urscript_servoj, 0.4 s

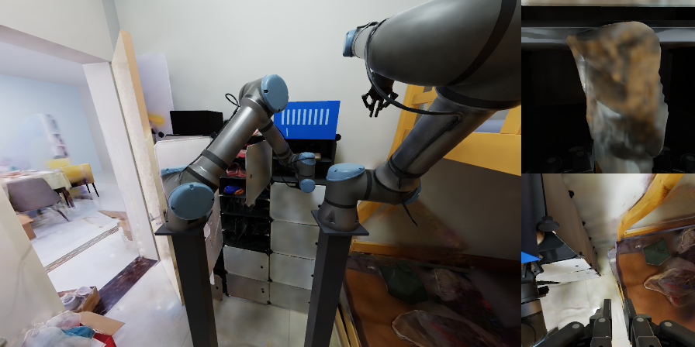R joints -106 -51 -107 -94 89 5, 224 -518 427, 31 -13 -94, -37 -93 0, 16. L joints -145 -134 -94 -128 -137 3, 483 -269 104, 99 -12 3, 12 99 0, 45. Camera -562 6 387, 95 0 -30, 0 -100 0
servoj([-1.8561, -0.8826, -1.8756, -1.6319, 1.5538, 0.0848]) # right
rq_move(208) # right
servoj([-2.5225, -2.3380, -1.6374, -2.2255, -2.3910, 0.0598]) # left
rq_move(124) # left

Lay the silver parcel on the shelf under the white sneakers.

rq_move(209) # right
servoj([-2.4966, -2.3719, -1.5691, -2.2614, -2.3805, 0.0588]) # left
rq_move(224) # left
